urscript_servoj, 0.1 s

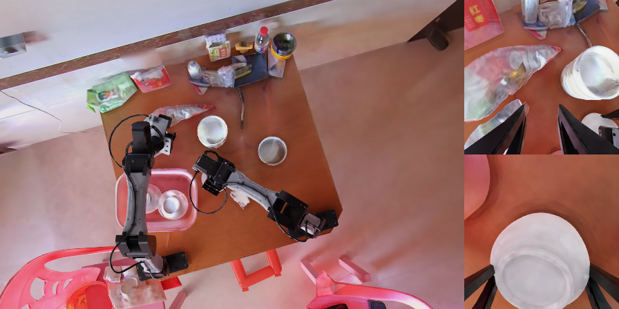R joints 45 120 88 -50 -9 1, 283 11 43, -1 21 -98, 71 -69 -16, 93. L joints -15 117 107 -49 19 11, 479 127 177, 38 -43 -82, -55 -81 17, 39. Camera 255 -58 1461, 7 -1 -100, -27 -96 -1
servoj([0.7808, 2.0869, 1.5373, -0.8701, -0.1578, 0.0111]) # right
rq_move(13) # right
servoj([-0.2633, 2.0447, 1.8647, -0.8637, 0.3231, 0.1958]) # left
rq_move(155) # left

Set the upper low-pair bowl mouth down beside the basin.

servoj([0.7760, 2.0903, 1.5303, -0.8725, -0.1637, 0.0043]) # right
rq_move(113) # right
servoj([-0.2633, 2.0447, 1.8645, -0.8622, 0.3225, 0.1960]) # left
rq_move(154) # left
